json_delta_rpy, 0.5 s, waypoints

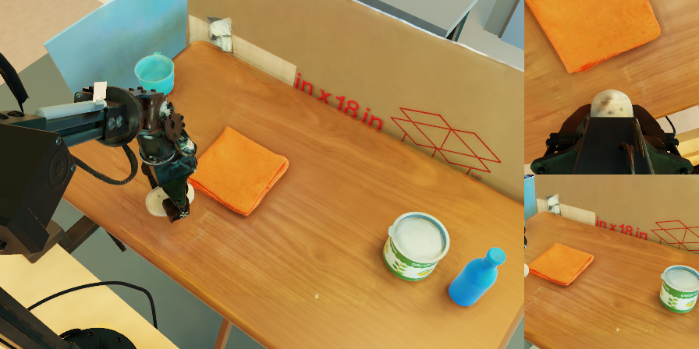R 202 98 47, -1 0 -100, -39 -92 0, 40. Camera 16 -184 564, 45 34 -83, 60 -80 0

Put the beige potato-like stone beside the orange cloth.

{"arm": {"position": {"x": 6.3, "y": -3.7, "z": 8.6}, "rotation": {"roll": 0.9, "pitch": -1.5, "yaw": -1.6}, "grip": 0.00}}
